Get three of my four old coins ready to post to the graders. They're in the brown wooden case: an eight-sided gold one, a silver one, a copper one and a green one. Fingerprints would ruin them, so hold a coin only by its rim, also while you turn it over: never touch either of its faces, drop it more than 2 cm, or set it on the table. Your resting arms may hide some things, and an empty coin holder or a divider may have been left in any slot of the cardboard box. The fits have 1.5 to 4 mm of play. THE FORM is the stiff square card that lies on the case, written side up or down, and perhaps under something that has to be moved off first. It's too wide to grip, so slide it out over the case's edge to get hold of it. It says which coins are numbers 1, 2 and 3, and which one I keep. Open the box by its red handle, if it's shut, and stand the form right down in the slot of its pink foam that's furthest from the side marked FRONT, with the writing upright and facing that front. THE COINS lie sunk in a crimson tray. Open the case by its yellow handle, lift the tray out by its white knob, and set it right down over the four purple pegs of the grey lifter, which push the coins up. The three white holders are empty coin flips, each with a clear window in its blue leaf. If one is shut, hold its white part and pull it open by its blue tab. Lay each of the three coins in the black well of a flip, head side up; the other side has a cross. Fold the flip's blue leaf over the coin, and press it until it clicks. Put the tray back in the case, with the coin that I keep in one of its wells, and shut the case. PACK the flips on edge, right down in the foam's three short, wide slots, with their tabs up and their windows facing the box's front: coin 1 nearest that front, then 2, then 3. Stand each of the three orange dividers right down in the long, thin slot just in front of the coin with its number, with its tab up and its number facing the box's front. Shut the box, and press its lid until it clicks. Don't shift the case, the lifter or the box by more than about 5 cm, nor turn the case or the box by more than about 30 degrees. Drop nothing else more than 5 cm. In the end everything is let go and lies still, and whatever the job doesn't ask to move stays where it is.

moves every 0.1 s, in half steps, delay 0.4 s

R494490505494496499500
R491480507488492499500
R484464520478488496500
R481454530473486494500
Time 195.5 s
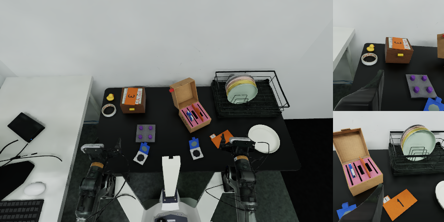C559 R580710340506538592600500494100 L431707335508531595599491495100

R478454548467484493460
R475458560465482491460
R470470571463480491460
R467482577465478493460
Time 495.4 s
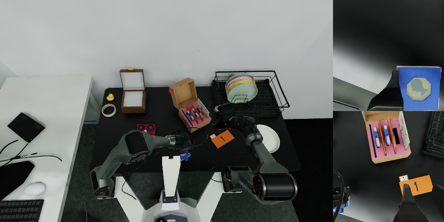C559 R564711359481587546594503533032 L517752335506599512586489550061

R441482473518454496500 L476420520480472462490
R441482473516454497500 L480420522480472460490
R439482473516454497500 L493418529480472460490
R441482471516454497500 L503418536480472460490
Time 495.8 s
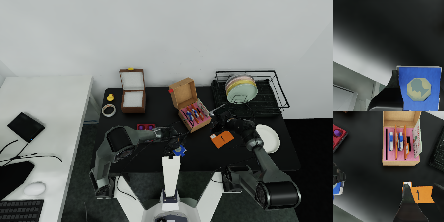C559 R557707356472582550585497553032 L511742338522597505574480564061

R458490478510468497500 L508442521486482473490
R464492479508472497500 L524446526488486477490
R462492479506474499500 L541446534490488477490
R460490478508470499500 L548444544488488475490
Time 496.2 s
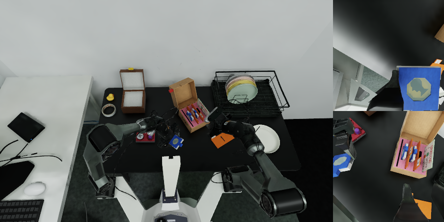C559 R548703353462578550569487571032 L508730344542591501556473578061

R456486478510468499500 L550452546488488479490
R456484478510468499500 L548462538490490483490
R460484482510470499500 L543468526491492487490
R471488487506478499500 L531476513491494491490
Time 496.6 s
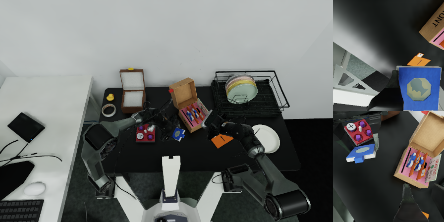C559 R543701350457576549558482580032 L513723351552585501546471584061

R469496491506482499500 L518482502493498495490
R465500493504484500500 L510488495496500496490
R466504497504484502500 L507488493
R476504502504488502500 L505490493
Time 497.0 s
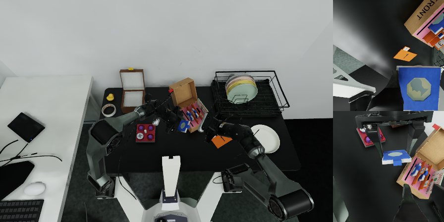C559 R538699348451574546544476586032 L519719358558581501539471587061

R480508506502492500500 L505488493
R482514506 L505488493
R482516506 L505490493
R484518505 L504492496
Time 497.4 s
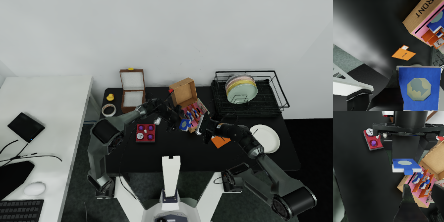C559 R533698347447572545537472589032 L520719359558581500539472587061

R486520505 L504492498
R490518501 L502494498
R494514499 L502494498
R494510497 L500496500
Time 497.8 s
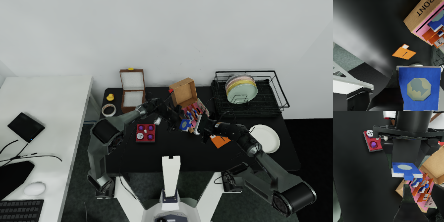C559 R531699348446572545535471589032 L520719358559581499539473588061

R496510496
R496510496
R496510496
R496508498
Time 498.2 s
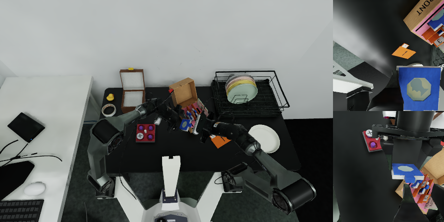C559 R531700349447572545535470589032 L520718358559581499539472588061

R496506498
hold
hold
hold
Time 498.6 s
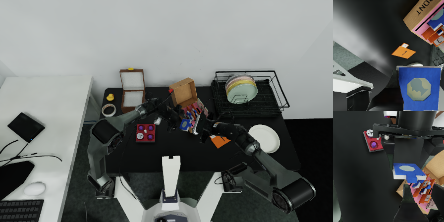C559 R530701348446572544536472589032 L520718358559581499539472588061

hold
R497506506
R493514511
R489520515
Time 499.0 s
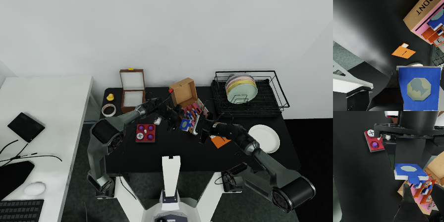C559 R530701348446572544535472589032 L520718358559581499539472588061

R487520513
R489516513
R491512509
R493510509
R493510507
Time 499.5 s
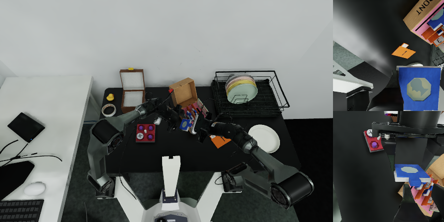C559 R529705350446573543536473590032 L520718358559581499539472588061

R493510507
R493508507
R494506505
R496504502
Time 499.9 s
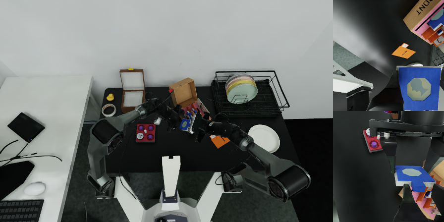C559 R527707352447573543536474590032 L520718358559581499539472588061

hold
R500502500500498500469
R500502500500498500469
R500500498500498500484
